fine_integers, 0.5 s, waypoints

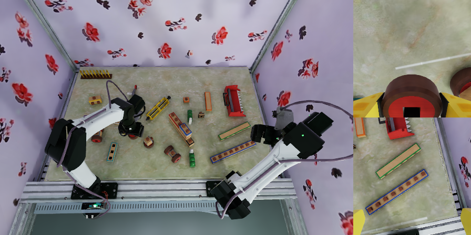R 151 -410 280, 51 -9 -85, -19 -98 0, 93. L 259 146 56, -2 0 -100, -21 -98 0, 51. Camera -121 -44 912, 48 -3 -88, -2 -100 2
15070,-41003,28022,29658,-2843,8374,9300,25884,14619,5606,-31217,3243,261,5094

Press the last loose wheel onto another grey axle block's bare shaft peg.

15076,-40993,28013,29656,-2835,8373,9300,24060,10084,10066,-29825,9812,159,864
